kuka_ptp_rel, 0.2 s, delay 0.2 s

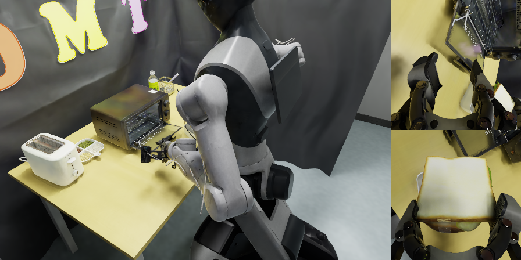R joints -143 -22 116 -142 -51 -16 34, 262 -203 152, 43 50 -75, 85 -50 16, 107. L joints 121 -64 -65 -129 14 24 7, 295 126 111, 82 -27 -50, 32 -51 80, 45. Camera -331 814 872, 43 -69 -58, -85 -52 0

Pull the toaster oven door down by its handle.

R: PTP_REL {A1 14.11, A2 -1.87, A3 -19.09, A4 0.83, A5 -4.35, A6 10.24, A7 -2.06}
R: GRIP(101.1)
L: GRIP(44.8)
